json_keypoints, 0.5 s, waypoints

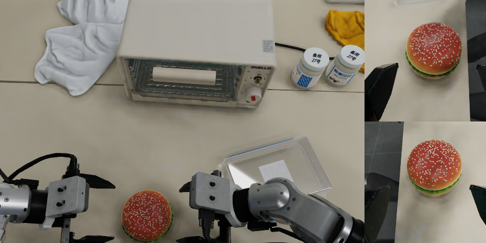R 198 -14 96, -4 82 -57, 99 -3 -10, 81. L 199 115 96, 7 -81 -58, -99 -10 2, 82. Camera 92 -13 654, 45 1 -89, 3 -100 0
{"right": {"points": [201.9, -112.2, 164.2, 147.2, -12.4, 100.8, 248.0, -15.1, 90.7]}, "left": {"points": [190.0, 212.5, 165.9, 148.1, 109.9, 97.2, 249.4, 120.4, 95.3]}}

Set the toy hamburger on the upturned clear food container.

{"right": {"points": [208.3, -98.7, 177.3, 155.9, -10.1, 97.5, 257.2, -9.3, 96.2]}, "left": {"points": [190.3, 214.5, 164.8, 149.9, 111.9, 95.5, 250.6, 123.7, 93.5]}}
